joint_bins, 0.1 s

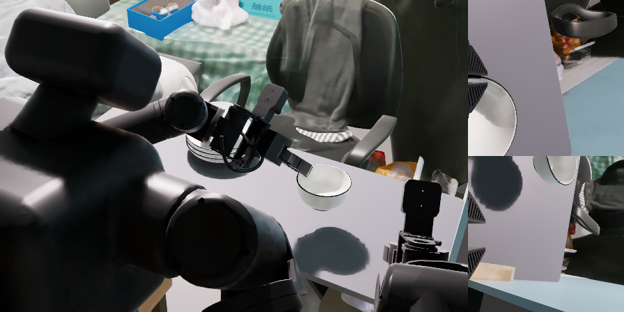R joints 42 -40 -44 -146 -59 54 0, 396 -356 181, 78 19 -60, 26 -97 3, 25. L joints -51 14 -50 -83 79 48 45, 603 -82 125, 63 -33 -70, -35 -93 12, 7. Camera -361 -437 883, 71 39 -58, 48 -88 0

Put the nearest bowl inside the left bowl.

128 128 128 128 128 128 128 62 130 134 135 124 132 127 136 0
